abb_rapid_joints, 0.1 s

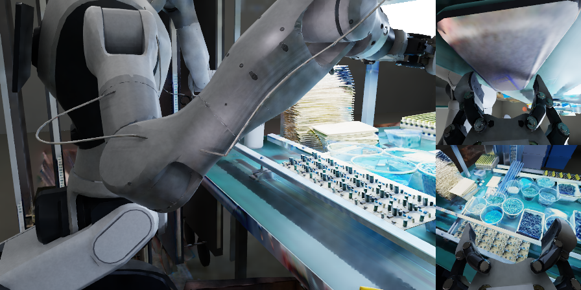R joints -93 -37 134 -109 -11 -24 65, 454 -448 326, 90 36 -24, 37 -93 0, 126. L joints -33 -68 94 -106 -137 15 -26, 315 280 8, -10 -30 -95, 95 -31 0, 97. Camera -72 -983 334, 32 92 -23, 94 -33 0
T_ROB_R: MoveAbsJ [-92.6,-36.9,134.0,-109.2,-11.3,-23.6,64.7], vmax, fine, tool0;
T_ROB_R: g_MoveTo 126.2;
T_ROB_L: MoveAbsJ [-33.3,-68.3,93.9,-106.4,-137.3,15.2,-26.3], vmax, fine, tool0;
T_ROB_L: g_MoveTo 97.4;

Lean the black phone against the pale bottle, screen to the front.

T_ROB_L: g_MoveTo 94.2;
